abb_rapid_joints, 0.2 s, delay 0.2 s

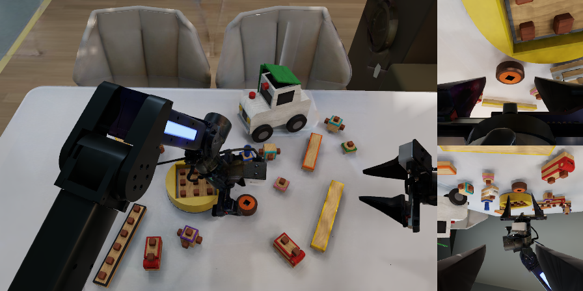R joints -38 124 57 -40 -64 -111, 313 -294 177, 43 80 -43, -88 48 1, 62. L joints -32 157 107 -29 28 72, 395 -67 38, -12 -49 -86, 97 -24 0, 77. Camera 5 27 702, 64 -7 -76, -11 -99 0
T_ROB_R: MoveAbsJ [-37.9,123.7,57.3,-40.1,-64.4,-111.3], vmax, fine, tool0;
T_ROB_R: g_MoveTo 61.5;
T_ROB_L: MoveAbsJ [-31.9,157.1,106.7,-29.4,27.8,71.9], vmax, fine, tool0;
T_ROB_L: g_MoveTo 77.3;

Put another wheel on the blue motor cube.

T_ROB_R: g_MoveTo 63.0;
T_ROB_L: MoveAbsJ [-32.7,159.1,107.6,-27.8,27.7,70.8], vmax, fine, tool0;
T_ROB_L: g_MoveTo 78.0;
